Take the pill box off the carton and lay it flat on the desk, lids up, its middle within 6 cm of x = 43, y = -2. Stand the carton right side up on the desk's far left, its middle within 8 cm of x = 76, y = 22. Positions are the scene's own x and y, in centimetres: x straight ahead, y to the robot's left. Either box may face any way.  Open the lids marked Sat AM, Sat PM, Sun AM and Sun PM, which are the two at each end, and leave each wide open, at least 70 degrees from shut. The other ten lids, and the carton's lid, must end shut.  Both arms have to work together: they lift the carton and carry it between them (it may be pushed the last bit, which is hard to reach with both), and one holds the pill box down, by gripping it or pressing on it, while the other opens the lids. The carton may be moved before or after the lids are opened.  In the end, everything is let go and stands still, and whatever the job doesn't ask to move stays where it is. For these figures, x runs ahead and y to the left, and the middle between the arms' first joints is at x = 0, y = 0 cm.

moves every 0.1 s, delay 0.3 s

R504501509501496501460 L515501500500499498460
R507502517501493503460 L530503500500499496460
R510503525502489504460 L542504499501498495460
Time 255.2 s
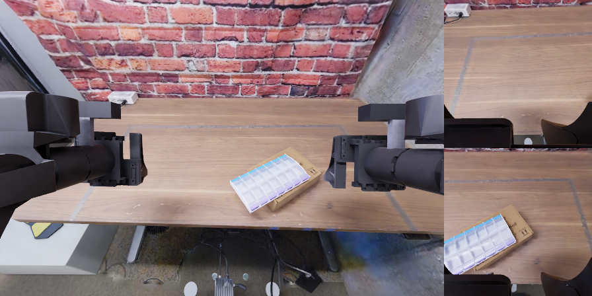C546 R568585306502572569600501497074 L442583312504566575600500495073

R508507524500490503462 L533504500501496495462
R505514525499487503483 L530508500500494495484
R503516525499485504500 L530512500499492494500
R505515528500484505500 L535516500499492494500
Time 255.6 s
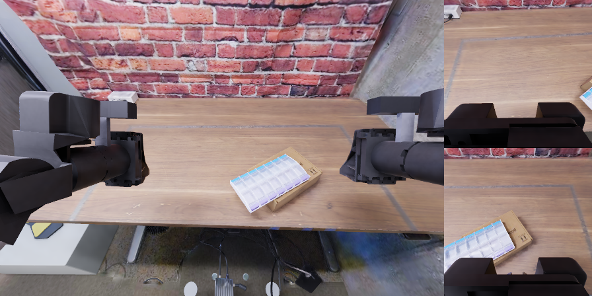C546 R571583311497569572600503501001 L454582312510565576599496490000

R505516529500483505500 L540521500498493493500
R503516529501481505500 L538527501497492493500
R501516525501482505500 L532530502495492495500
R501519524501482505500 L532533502496492494500
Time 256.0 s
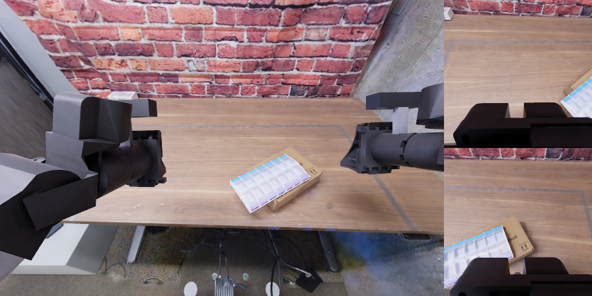C546 R574586318486569571599507512000 L467581312513561578599489492000

R500521524501481506500 L533532502497492494500
R499519520501484505500 L526530501497492495500
R499522519501482506500 L528531503497492494500
R499524518502480507500 L529533504498492493500
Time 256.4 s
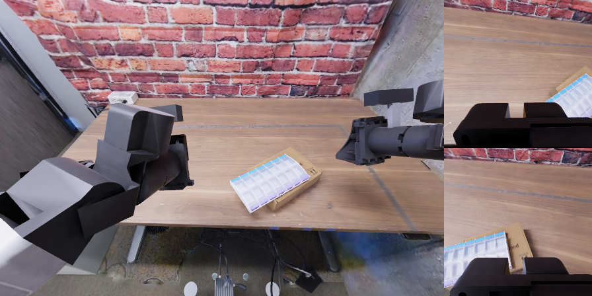C546 R575588326472566570595511528000 L479585312515560578598482495000

R499527519502478508500 L531538503498493492500
R499531516501478508500 L531540502497493492500
R497526509500483506500 L519532502497494494500
R492526503499484507500 L514530504498494495500
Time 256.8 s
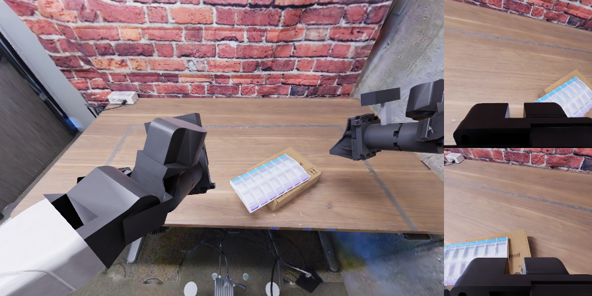C546 R576592333457561567589515543000 L490590312518559579597474498000

R490526499498484507500 L512530505499494496500
R491528499497485507500 L512533503498495497500
R491532497495487507500 L510536502497496498500
R491531493494489507500 L506533501497496499500
